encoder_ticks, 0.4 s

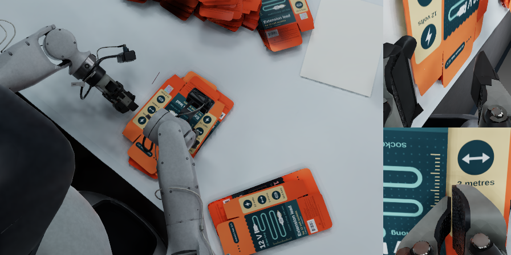R joints -57 -84 37 -78 -68 48 74, 402 -19 27, 27 1 -96, 3 -100 0, 0. L joints 67 -62 -67 -62 -4 -17 -72, 366 153 59, 4 -86 -50, 2 -50 87, 35. Camera 194 -196 1210, 19 15 -97, 62 -78 0
1405,1093,2468,1162,1276,2596,2893,0,2816,1343,1290,1339,1998,1858,1227,35

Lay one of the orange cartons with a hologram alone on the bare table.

1407,1078,2469,1169,1270,2600,2901,0,2802,1348,1323,1363,1987,1843,1242,35
